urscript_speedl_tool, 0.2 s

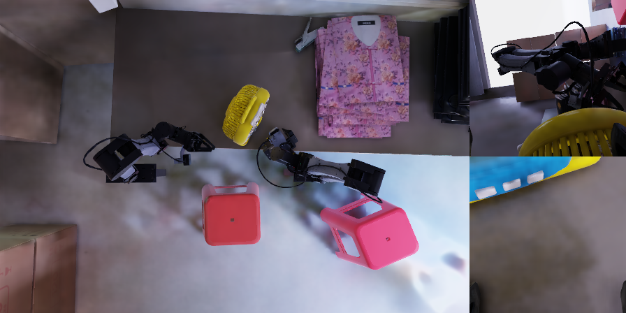R 215 1466 141, -33 72 61, 80 -14 59, 98. L -55 1299 86, 93 -4 -38, 10 99 13, 98. Camera 1487, 3 100 4, 100 -3 0

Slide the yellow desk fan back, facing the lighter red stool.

speedl(in_tool([-0.028, -0.051, -0.008, -0.20, 0.36, 0.31]), a=5) # right
rq_move(0) # right
speedl(in_tool([0.000, -0.002, 0.000, 0.00, 0.00, 0.00]), a=5) # left
rq_move(0) # left
